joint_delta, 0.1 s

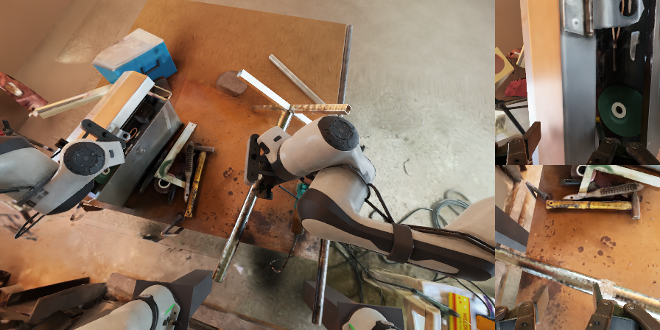R joints -42 34 88 -120 -25 133 -33, 438 47 296, 0 37 -93, 100 0 0, 54. L joints 27 -15 -10 -146 61 144 -9, 477 622 295, 25 65 -72, -28 -66 -69, 64. Camera 266 43 934, 33 5 -94, 9 -100 -3

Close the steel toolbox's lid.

R500500500500500500500499 L515496461478615484364501
